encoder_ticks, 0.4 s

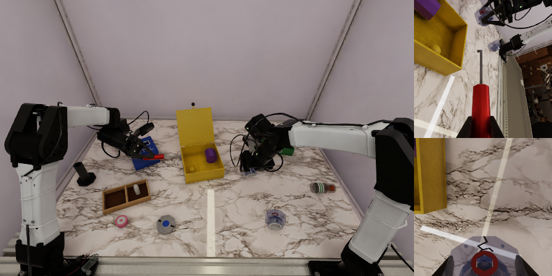R joints 37 101 72 -41 -1 23, 320 -166 86, 27 22 -94, 24 -96 -15, 61. L joints -9 123 91 -80 70 51, 325 194 141, -26 -91 -32, -54 -14 83, 18. Camera -163 4 643, 76 -1 -65, 0 -100 2
2464,3201,2868,1582,2036,2311,61,1944,3444,3078,1141,2840,2633,18

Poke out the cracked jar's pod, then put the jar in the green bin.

2472,3167,2851,1729,1966,2098,20,1944,3444,3078,1141,2840,2633,0
